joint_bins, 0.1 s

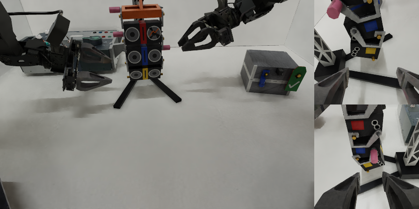R joints 5 33 15 -111 -73 47, 380 -64 136, -17 89 -43, 99 17 -4, 31. L joints 7 32 42 89 -70 2, 339 140 87, 24 -91 -33, -94 -13 -32, 67. Camera -108 0 315, 79 2 -61, 1 -100 -2

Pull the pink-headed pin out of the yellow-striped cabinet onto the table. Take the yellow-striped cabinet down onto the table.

128 128 128 128 128 128 114 128 128 128 128 128 128 255
